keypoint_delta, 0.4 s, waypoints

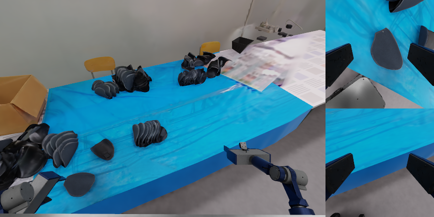R 377 730 461, -3 67 75, 100 2 2, 86. L -483 726 258, -11 87 47, 48 -37 80, 86. Base. Head 0 43. Camera 861, -1 69 73, 100 1 0

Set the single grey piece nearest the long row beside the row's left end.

R500500500 L500500500 B519495486
